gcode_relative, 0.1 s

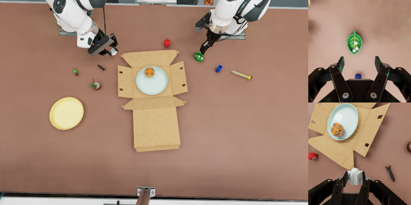R 271 -209 111, -5 36 -93, 47 -82 -34, 41. L 230 319 89, 0 -1 -100, -73 68 -1, 72. Camera 838 29 927, -32 -1 -95, -2 100 0

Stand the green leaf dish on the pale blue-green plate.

T1 G91 G1 X10.2 Y5.4 Z3.5 A3.1 B-1.0 C0.6 S27.2
T2 G91 G1 X0.4 Y0.0 Z-1.6 A0.6 B0.5 C0.1 S71.9
